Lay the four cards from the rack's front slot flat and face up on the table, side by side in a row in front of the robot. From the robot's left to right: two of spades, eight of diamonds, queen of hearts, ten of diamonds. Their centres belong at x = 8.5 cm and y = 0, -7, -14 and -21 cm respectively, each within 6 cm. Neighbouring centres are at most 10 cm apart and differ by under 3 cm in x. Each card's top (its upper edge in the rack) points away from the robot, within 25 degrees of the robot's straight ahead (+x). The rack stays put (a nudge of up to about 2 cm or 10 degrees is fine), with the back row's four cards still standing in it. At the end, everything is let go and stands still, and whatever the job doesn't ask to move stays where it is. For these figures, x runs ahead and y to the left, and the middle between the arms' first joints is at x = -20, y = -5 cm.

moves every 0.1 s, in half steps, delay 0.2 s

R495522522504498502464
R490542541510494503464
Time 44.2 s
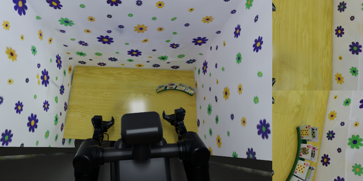C572 R556810317485557581598499519107e575752195 L443815307506560580600498493107e436750184

R484572567520488505472e546556571
R481594583528482508491e556568599
R476586599528480506500
R467562612526482507500
R470528600520488505500e506552609
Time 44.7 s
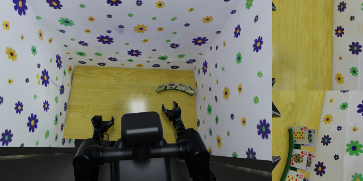C572 R551828333472540587595501530072e580763209 L443815307506560580600498493107e436750184

R477512581510494503500e513530583
R485502543504496500500
R493496518
hold
hold
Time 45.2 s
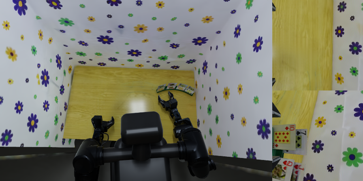C572 R546831348466531589594500535072e581772228 L443815307506560580600498493107e436750184

hold
R495502522
R488504541
R483498549
R483498545e507508545
R488498533e514504537
R491498525
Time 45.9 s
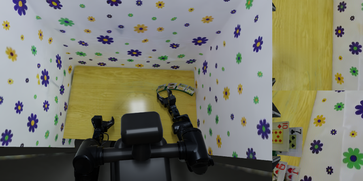C572 R544832356467531589594501535072e580774233 L443815307506560580600498493107e436750184

R493498514500500498486
R498498506500500500486
R500494498506500502491
R502488494508500502500e516496501
R500484492504500502500e524492497
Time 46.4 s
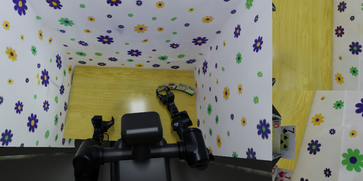C572 R543831359466529590594500535062e582774237 L443815307506560580600498493107e436750184

R500474494
R500474494502498500506
R502478492
R504490494
R502496498
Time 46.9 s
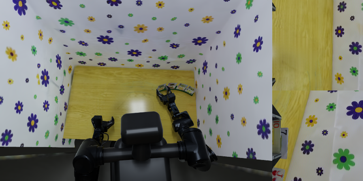C572 R543826358466527590593500536062e585773236 L443815307506560580600498493107e436750184

hold
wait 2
R497494476494508504500
R491488449488514507500
R484490437473526510500
R485494439459536512500
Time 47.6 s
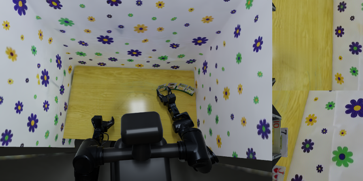C572 R543824354470530591595503530062e584772231 L443815307506560580600498493107e436750184

R481486447457532516500
R485484453459530516500e477500479
R489488455457524512500e484504499
R487492455453516509500
R492494461452506501500
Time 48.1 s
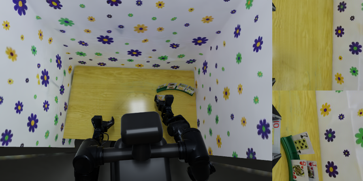C572 R539825338490565576598519496062e578771224 L443815307506560580600498493107e436750184

R492496465452496497500e474528563
R499506480454488491500e485528589
R505522490457480487500
R504534504459478486500
R501542512459480484500
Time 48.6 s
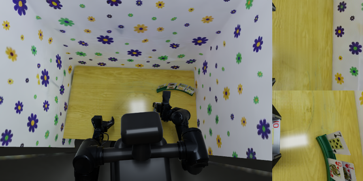C572 R538829325492593536599510496062e572776237 L443815307506560580600498493107e436750184

R499554518465486488500e488502609
R499566520470492492500
R503556512482496493500
R497542510e541492526
R500534504e551490513
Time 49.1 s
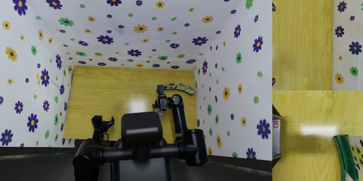C572 R539844326499600507600500505062e567778259 L443815307506560580600498493107e436750184

R508534498
R506520498500498498514
R502506498500498498508
R500502500500500500505e524494507
Re524494507
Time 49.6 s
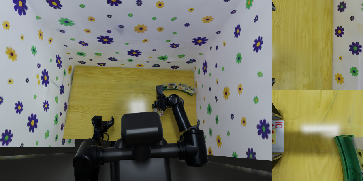C572 R539850327500600507600500506071e574776262 L443815307506560580600498493107e436750184

R508502500
hold
hold
hold
hold
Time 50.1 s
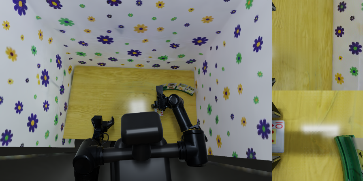C572 R539850327500600507600500506071e576776263 L443815307506560580600498493107e436750184

hold
hold
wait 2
R504472498500506506500
R508446496499510512500
R526440501508522527500e555490457
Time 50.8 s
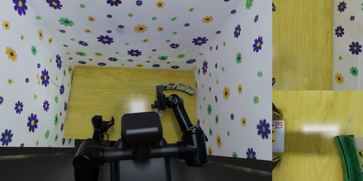C572 R539847326498600506600502504071e578775260 L443815307506560580600498493107e436750184

R540444504516534537500e578482432
R562462504529532524500
R550474505539530514500
R542480500544526507500
R542484500544524501500
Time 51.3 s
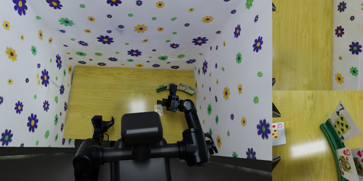C572 R547834331479592532595527484071e587772245 L443815307506560580600498493107e436750184

R538490500545518493500
R534494504547512487500
R524498507545504481500
R522502509541498476500
R517508517540492474500
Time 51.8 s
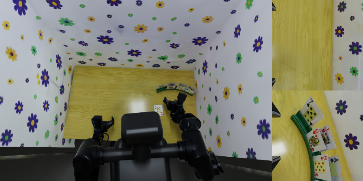C572 R559829338494568573595526483071e588768223 L443815307506560580600498493107e436750184

R517512523540490472500
R512514533540486474500
R510516541539482476500
R505518546525486481500
R501522550511492489500
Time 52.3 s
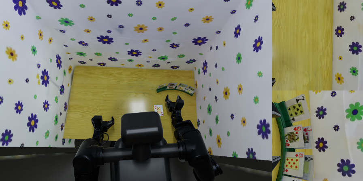C572 R564830346498535594600505500071e586768222 L443815307506560580600498493107e436750184

R496504536506496494500
R497500514
hold
hold
hold
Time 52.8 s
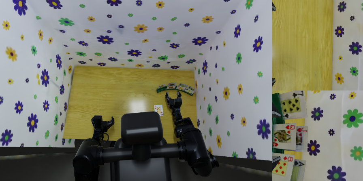C572 R564832352496531595600500504071e585772230 L443815307506560580600498493107e436750184

hold
R497500522
R495500544
R495496550
R495496544
R496498534
R499498526
R499498514498500502486
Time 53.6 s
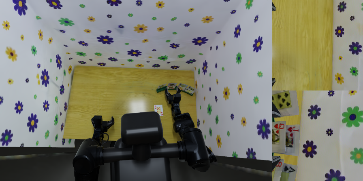C572 R563832362497530595600499504071e584773236 L443815307506560580600498493107e436750184

R498500506498500502486e512498509
R500492498504498500491e512496503
R500488494508498500500
R500482492506500500500
R500478492
